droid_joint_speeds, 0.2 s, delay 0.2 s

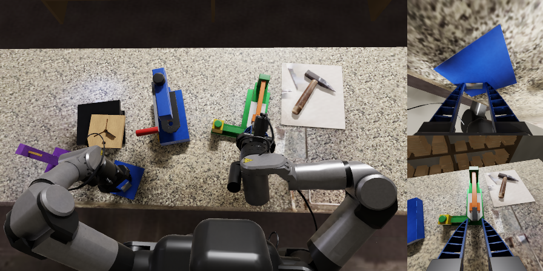R joints -111 -65 78 -132 -66 92 16, 433 -136 183, 71 -13 -69, -19 -98 -1, 31. L joints 30 148 -6 -110 -22 -46 -120, 251 361 18, -17 -17 -97, 71 -70 0, 48. Camera 147 1 1083, 28 5 -96, 2 -100 -4

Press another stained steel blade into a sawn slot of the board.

[0.00, 0.00, 0.00, 0.00, 0.00, 0.00, 0.00, 0.68, -0.03, 0.01, -0.01, -0.01, 0.00, 0.00, 0.00, 0.64]
